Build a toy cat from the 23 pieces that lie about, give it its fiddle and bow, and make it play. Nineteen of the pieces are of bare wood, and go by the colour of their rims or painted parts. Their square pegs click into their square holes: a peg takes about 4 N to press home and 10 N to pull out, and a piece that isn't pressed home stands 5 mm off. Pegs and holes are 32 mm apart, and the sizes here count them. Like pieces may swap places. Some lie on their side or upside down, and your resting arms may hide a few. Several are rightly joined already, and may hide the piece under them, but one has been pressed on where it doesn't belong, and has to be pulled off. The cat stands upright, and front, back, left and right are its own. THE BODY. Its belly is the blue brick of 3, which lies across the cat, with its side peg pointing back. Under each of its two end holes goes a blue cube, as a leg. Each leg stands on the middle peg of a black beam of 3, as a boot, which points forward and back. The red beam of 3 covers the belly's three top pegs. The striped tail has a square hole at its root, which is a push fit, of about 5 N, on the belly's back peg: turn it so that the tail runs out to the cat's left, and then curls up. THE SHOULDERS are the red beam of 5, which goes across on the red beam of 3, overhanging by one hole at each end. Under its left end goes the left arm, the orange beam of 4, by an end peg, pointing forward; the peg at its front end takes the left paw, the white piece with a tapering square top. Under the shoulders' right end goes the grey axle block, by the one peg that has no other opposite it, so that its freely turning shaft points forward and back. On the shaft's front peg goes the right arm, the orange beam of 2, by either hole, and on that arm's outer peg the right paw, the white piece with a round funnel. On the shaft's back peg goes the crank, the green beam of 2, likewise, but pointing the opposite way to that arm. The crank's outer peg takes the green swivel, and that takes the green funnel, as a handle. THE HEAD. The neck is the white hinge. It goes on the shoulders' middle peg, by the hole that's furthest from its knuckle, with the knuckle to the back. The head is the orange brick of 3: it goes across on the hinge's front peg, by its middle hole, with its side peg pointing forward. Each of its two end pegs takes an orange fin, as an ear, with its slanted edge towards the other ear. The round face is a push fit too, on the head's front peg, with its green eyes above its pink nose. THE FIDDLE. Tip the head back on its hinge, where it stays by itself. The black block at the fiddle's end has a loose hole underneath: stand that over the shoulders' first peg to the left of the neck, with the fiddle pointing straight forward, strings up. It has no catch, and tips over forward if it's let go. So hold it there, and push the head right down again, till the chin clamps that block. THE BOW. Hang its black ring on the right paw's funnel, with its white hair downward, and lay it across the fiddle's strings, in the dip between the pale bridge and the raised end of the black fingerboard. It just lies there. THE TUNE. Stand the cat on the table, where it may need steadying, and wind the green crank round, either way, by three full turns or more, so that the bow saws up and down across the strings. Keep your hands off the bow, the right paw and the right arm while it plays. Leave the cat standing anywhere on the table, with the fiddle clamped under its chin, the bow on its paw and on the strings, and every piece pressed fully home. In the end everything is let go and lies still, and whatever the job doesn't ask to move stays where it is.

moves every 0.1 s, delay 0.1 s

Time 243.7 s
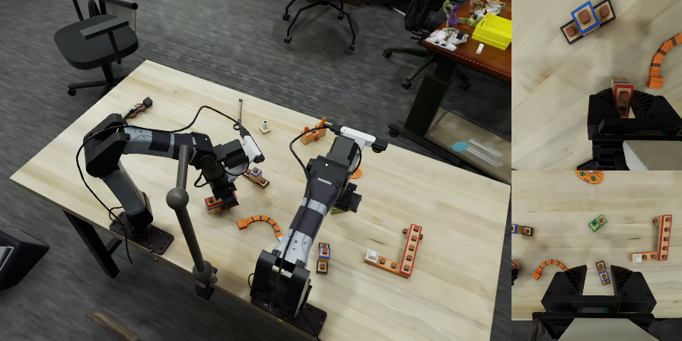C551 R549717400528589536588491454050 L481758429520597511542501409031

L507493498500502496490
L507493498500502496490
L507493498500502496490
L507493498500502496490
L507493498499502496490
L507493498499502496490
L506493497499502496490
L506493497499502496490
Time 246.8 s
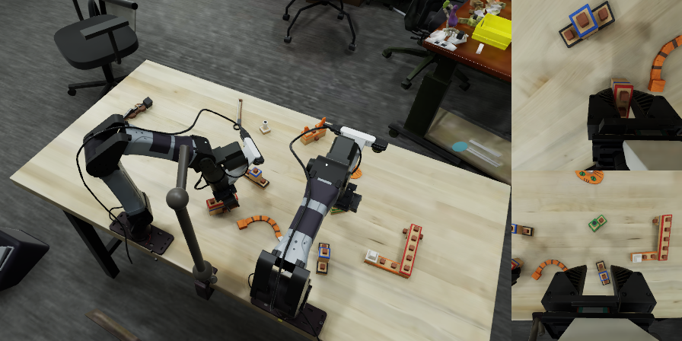C551 R549717400528589536588491454050 L483760430523597512541502409031

L501503497
L501502497
L501502497
L501502497
L501502497
L501502497
L501502498
L501502498
hold
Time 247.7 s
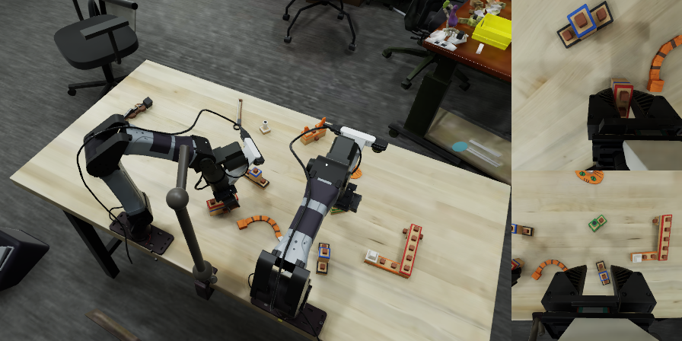C551 R549717400528589536588491454050 L483760429523597511541500409031

hold
hold
L500501500500500500521
L500501500500500500521
L500500500500500500519
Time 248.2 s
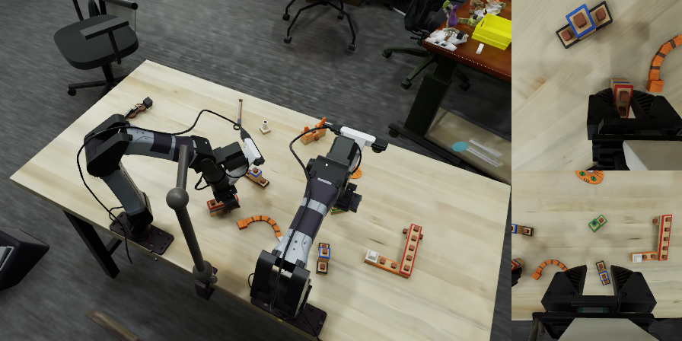C551 R549717400528589536588491454050 L483760429523597510541500409041

hold
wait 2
L497491499
L496482498
R496501503498495499500 L489466504502498501500
